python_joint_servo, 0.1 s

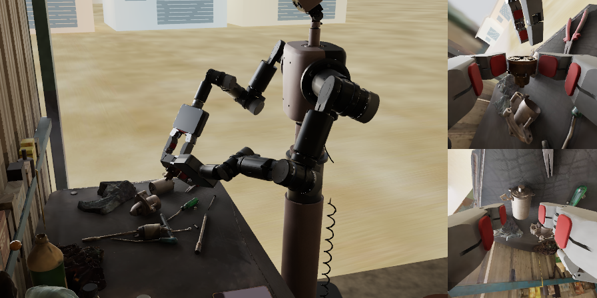R joints -62 86 -141 105 15 -88 19, 537 -164 115, 43 33 -84, -61 80 0, 70. L joints -113 -72 161 -84 -50 6 70, 522 -33 145, 41 -85 -31, -67 -6 -74, 26. Torso joints 151. Base. Camera 468 1687 856, -8 -94 -34, -100 8 0
right.servo_j([-1.082, 1.508, -2.466, 1.838, 0.257, -1.532, 0.332])
right.gripper.move(0.070)
left.servo_j([-1.978, -1.255, 2.802, -1.471, -0.867, 0.102, 1.226])
left.gripper.move(0.026)
torso.move(0.151)
base.move(0.000, 0.000, 0.000)

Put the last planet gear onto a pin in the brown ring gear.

left.servo_j([-1.975, -1.241, 2.826, -1.460, -0.583, 0.088, 0.944])
left.gripper.move(0.002)
base.move(0.000, 0.000, -0.001)
